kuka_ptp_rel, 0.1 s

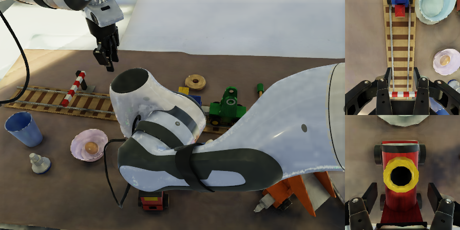R joints 36 15 23 -113 -7 125 60, 312 99 83, -1 -3 -100, 7 -100 3, 72. L joints -15 9 -4 -98 0 106 80, 588 257 228, -1 0 -100, -100 8 1, 45. Camera 9 2 705, 63 8 -77, 9 -100 -3

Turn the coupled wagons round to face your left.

R: PTP_REL {A1 0.04, A2 -1.17, A3 -0.22, A4 1.97, A5 0.89, A6 -3.10, A7 3.24}
R: GRIP(72.1)
L: PTP_REL {A1 -1.29, A2 1.34, A3 -0.83, A4 1.50, A5 0.30, A6 -0.18, A7 -2.16}
L: GRIP(44.1)
